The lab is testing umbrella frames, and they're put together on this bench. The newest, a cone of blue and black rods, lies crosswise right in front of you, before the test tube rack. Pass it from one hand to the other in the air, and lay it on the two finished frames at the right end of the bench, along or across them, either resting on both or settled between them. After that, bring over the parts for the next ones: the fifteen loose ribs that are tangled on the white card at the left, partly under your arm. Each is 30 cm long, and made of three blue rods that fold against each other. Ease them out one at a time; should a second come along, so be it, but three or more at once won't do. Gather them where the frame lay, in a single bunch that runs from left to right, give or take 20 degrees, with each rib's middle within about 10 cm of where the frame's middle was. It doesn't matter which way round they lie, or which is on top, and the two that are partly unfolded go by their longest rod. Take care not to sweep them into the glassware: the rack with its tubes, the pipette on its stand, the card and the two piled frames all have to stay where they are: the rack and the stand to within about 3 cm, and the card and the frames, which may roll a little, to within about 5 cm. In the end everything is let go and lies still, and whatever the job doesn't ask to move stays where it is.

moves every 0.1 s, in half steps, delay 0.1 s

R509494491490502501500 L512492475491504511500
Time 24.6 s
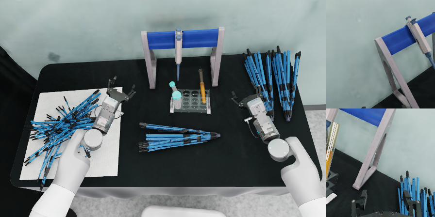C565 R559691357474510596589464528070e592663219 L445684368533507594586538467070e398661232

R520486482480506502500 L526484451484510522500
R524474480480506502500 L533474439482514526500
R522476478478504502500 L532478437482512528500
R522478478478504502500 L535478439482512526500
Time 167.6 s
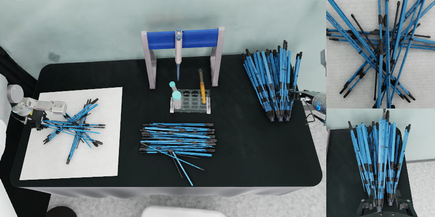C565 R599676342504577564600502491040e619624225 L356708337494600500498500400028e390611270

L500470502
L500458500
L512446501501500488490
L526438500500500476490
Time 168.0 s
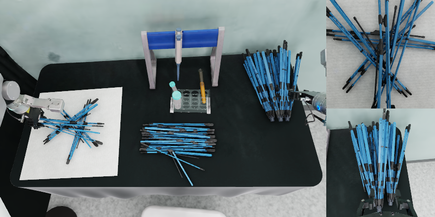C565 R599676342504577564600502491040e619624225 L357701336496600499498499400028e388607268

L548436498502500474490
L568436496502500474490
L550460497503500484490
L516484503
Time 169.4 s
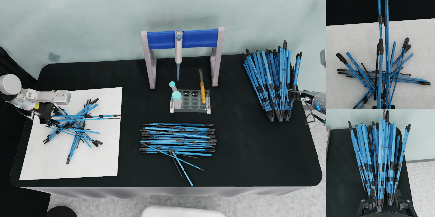C565 R599676342504577564600502491040e619624225 L384690333514599501499502400027e380597259

L570504494504504500490
L572504491
L567504490
L570506492502502498490
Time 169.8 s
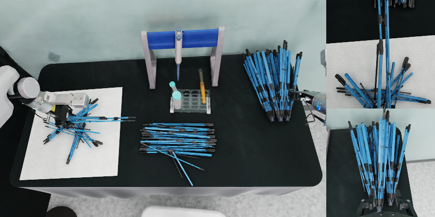C565 R599676342504577564600502491040e619624225 L396692332514599503498503400027e379596257

L574506493
L572504493502502500490
L572502493504502500490
L576504493
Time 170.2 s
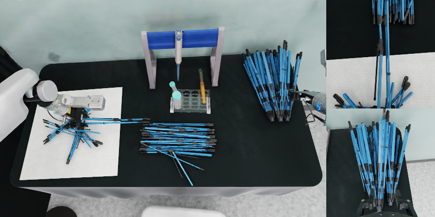C565 R599676342504577564600502491040e619624225 L409693331514599505498505400027e380595258

L574504491
L574506491502502498490
L574506491
L571506489502504500490
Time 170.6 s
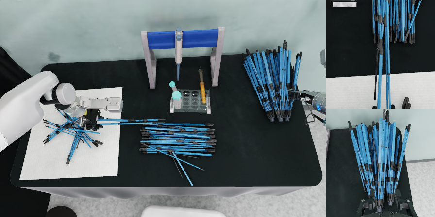C565 R599676342504577564600502491040e619624225 L424694330515599507498507400027e382595261

L571506489
L575506489
L571506489
L571506489
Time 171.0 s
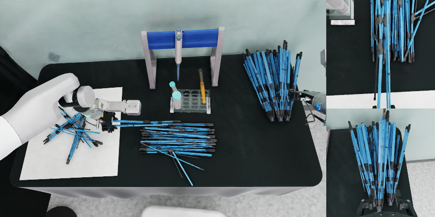C565 R599676342504577564600502491040e619624225 L438695328514599508497508400027e386595265

L573506489
L574506491
L571510489
L573514489
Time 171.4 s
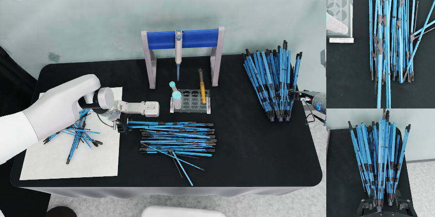C565 R599676342504577564600502491040e619624225 L451696327514599508497508400027e391596271

L565514490
L559526491502502500490
L560538493
L549536487
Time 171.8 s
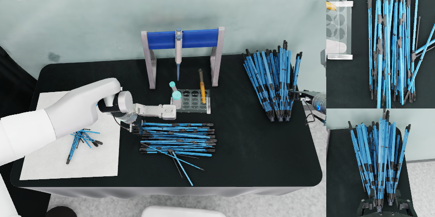C565 R599676342504577564600502491040e619624225 L464700326514599509497510401027e398599276

L526532494
L508534497
L504528498
L502520496
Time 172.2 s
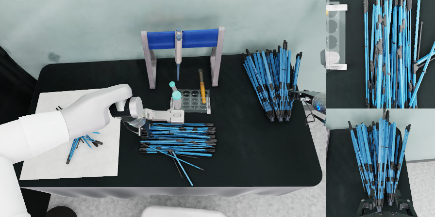C565 R599676342504577564600502491040e619624225 L468706325514599509497509401027e402604278

L502510498498500498514
L502506498498500498510
L502502500500500500507
hold
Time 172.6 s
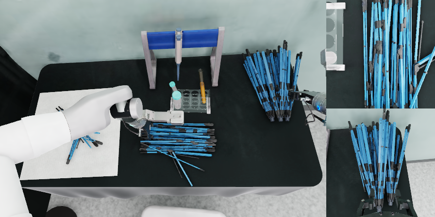C565 R599676342504577564600502491040e619624225 L468708325515599508497509400036e402605279

hold
L504502498
L502486498
L502468498
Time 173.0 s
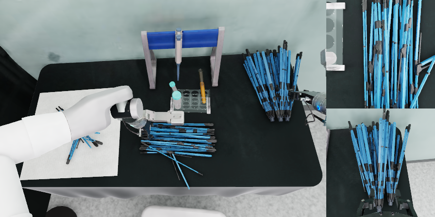C565 R599676342504577564600502491040e619624225 L469708324515599508496509400036e402604279

L500432504
L498404504
L501434508
L501476508
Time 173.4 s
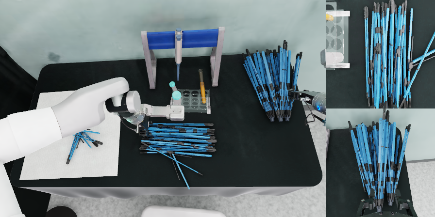C565 R599676342504577564600502491040e619624225 L469695324515599508496508400036e400598277

hold
hold
L487498509e496498496
L457496532504500502500e487492491
L413490560509502505500e474486480
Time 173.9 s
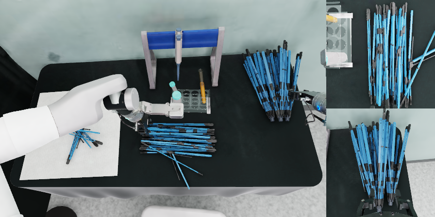C565 R599676342504577564600502491040e619624225 L467694326515599508496509401036e399597276

L366484576511504509500e463480471
L322480578509504515500e457478464
L285476564506506522500e454480458
L265472540502506526500e452482454
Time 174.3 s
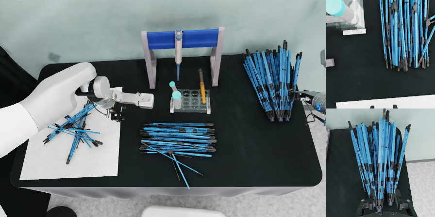C565 R599676342504577564600502491040e619624225 L438691339507599513488514402036e392593271

L256472510497504528500e455484452
L266472483491502529500e460488453
L292472465486500527500e466492459
L340476460488500519500e475496468
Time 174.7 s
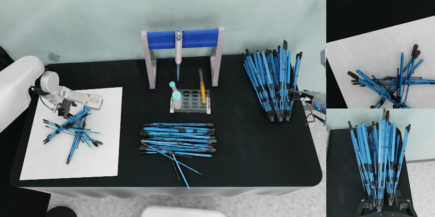C565 R599676342504577564600502491040e619624225 L390686339487599509481506402036e384591262

L403484473493500511500e484498479
L461492490e495498492
L492496499
hold
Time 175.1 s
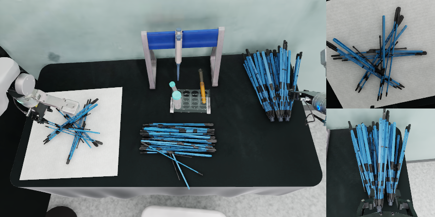C565 R599676342504577564600502491040e619624225 L373683335480598504480500402036e381590258

hold
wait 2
L510522495497504492500
L521544486495510484500
L522556480494512480505
